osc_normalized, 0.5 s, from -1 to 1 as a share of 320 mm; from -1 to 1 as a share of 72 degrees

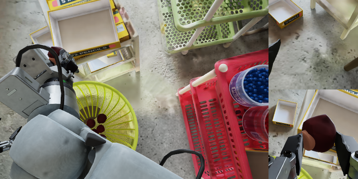R 590 4 702, 66 32 -68, 56 -81 16, 34. L 409 307 407, 76 -27 -59, -30 -95 5, 92. Camera 441 -205 1160, 14 3 -99, 1 -100 -3

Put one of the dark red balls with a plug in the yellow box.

[0.345, 0.039, -0.285, 0.186, 0.063, -0.125, 0.33, 0.000, 0.000, 0.000, 0.000, 0.000, 0.000, -1.00]
